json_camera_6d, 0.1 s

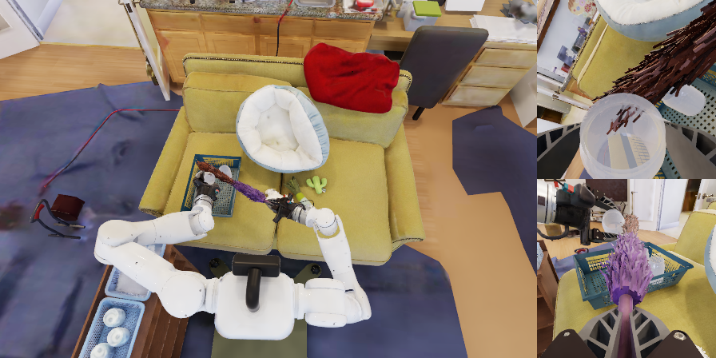R -4 110 1308, -81 -23 55, 50 -76 42, 5. L -287 -6 1363, -3 -63 78, 52 65 55, 64. Camera 1403, 0 -49 -87
{"right": {"position": [-0.004, 0.110, 1.308], "rotation": [-0.317, -0.612, -0.724, 0.499, -0.757, 0.421], "gripper": 0.005}, "left": {"position": [-0.287, -0.006, 1.363], "rotation": [0.851, -0.425, -0.308, 0.524, 0.651, 0.549], "gripper": 0.064}}

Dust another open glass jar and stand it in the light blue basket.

{"right": {"position": [0.057, 0.138, 1.296], "rotation": [-0.323, -0.616, -0.718, 0.506, -0.754, 0.419], "gripper": 0.000}, "left": {"position": [-0.287, -0.002, 1.367], "rotation": [0.920, -0.330, -0.210, 0.381, 0.636, 0.671], "gripper": 0.023}}
